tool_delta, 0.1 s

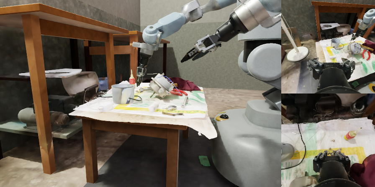R -16 182 1139, -25 97 8, 31 0 95, 26. L 153 26 643, -66 59 46, 55 -3 83, 104. Camera 230, 0 20 98, 100 1 0

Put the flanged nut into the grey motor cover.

R501500510500500500501
